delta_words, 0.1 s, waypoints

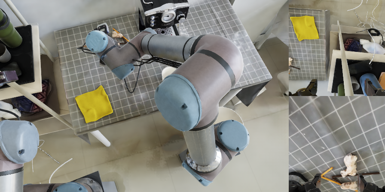R -138 912 591, 9 88 47, -98 -1 22, 71. L -431 585 265, -17 88 45, -94 -1 -33, 88. Camera 1743, 0 93 36, 100 0 0

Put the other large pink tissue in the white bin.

R left 34 down 12 away 12 tipaway 1 ccw 3 tipright 1 close 1 L right 0 open 1
